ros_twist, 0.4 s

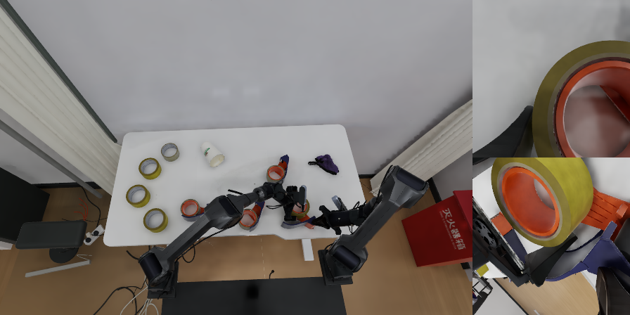R 163 -295 75, 12 67 -73, -61 -53 -59, 0. L 245 -240 26, -13 -57 -81, -98 20 2, 108. Camera -100 35 1180, 47 -1 -88, -6 -100 -2

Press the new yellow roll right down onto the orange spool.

right_twist: {linear: {x: 0.001, y: -0.001, z: 0.000}, angular: {x: 0.00, y: 0.00, z: 0.00}}
right_gripper: {position: 0.000}
left_twist: {linear: {x: -0.003, y: 0.004, z: 0.078}, angular: {x: 0.03, y: 0.00, z: -0.01}}
left_gripper: {position: 0.110}
